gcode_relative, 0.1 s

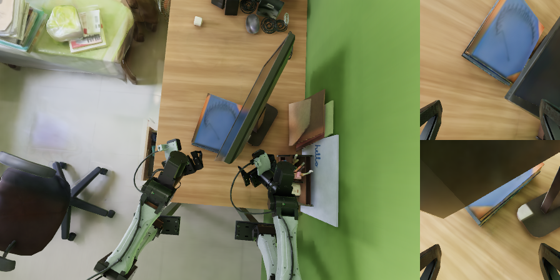R 300 -149 181, 54 49 -69, 59 -80 -11, 98. L 299 93 221, 50 -25 -83, 30 -85 44, 97. Camera 255 9 1111, 13 1 -99, 7 -100 0

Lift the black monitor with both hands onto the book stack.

T1 G91 G1 X12.9 Y-6.0 Z-3.9 A0.8 B-0.9 C1.6 S98.1
T2 G91 G1 X-13.1 Y-7.1 Z13.2 A2.5 B-4.0 C-3.0 S97.7
